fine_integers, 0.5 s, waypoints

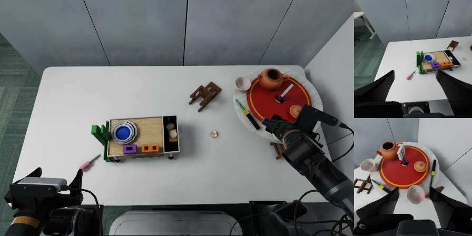R 253 -338 211, 57 -33 -75, -51 -86 0, 73. L 107 303 266, 84 -2 -54, -5 -100 -4, 100. Camera 2 12 837, 41 -2 -91, -1 -100 1
25306,-33770,21148,26810,-7303,10194,7292,10719,30304,26642,-27415,909,-15091,9980

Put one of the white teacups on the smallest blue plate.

25104,-33968,20948,26774,-7338,10177,7280,10724,30284,26646,-27427,906,-15096,9980
